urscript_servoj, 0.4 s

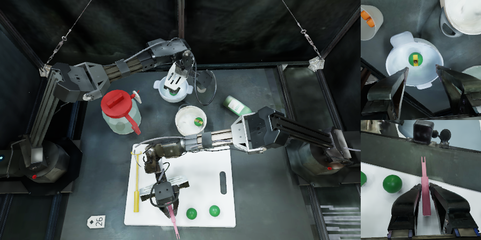R joints -1 55 -34 53 90 -115, -172 45 38, -79 -23 -56, -27 96 -1, 12. L joints 29 41 -34 5 86 57, 277 23 85, 4 9 -99, -87 49 1, 46. Camera -223 11 811, 44 0 -90, -3 -100 -1
servoj([-0.0106, 0.9640, -0.5958, 0.9250, 1.5650, -2.0136]) # right
rq_move(206) # right
servoj([0.5086, 0.7137, -0.5990, 0.0880, 1.5072, 0.9919]) # left
rq_move(71) # left

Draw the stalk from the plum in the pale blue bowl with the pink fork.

servoj([-0.0139, 0.9521, -0.5966, 0.9311, 1.5645, -2.0109]) # right
rq_move(255) # right
servoj([0.5086, 0.7529, -0.6388, 0.1396, 1.5248, 1.0117]) # left
